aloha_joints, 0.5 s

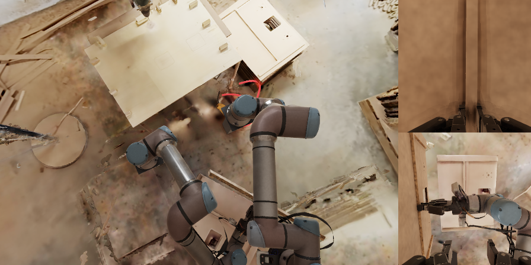R joints -118 -69 57 -78 -105 -243, -588 -60 836, 12 22 -97, -58 80 11, 50. L joints 280 -33 65 -26 -27 -95, -489 -158 548, 59 -81 4, -1 4 100, 17. Camera -201 51 1894, 14 -6 -99, -42 -91 0
[4.881, -0.576, 1.132, -0.462, -0.471, -1.658, 0.19, -2.067, -1.211, 0.999, -1.365, -1.826, -4.243, 0.57]

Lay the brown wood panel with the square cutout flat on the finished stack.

[4.881, -0.575, 1.132, -0.462, -0.471, -1.658, 0.00, -2.064, -1.169, 0.932, -1.334, -1.845, -4.239, 0.57]
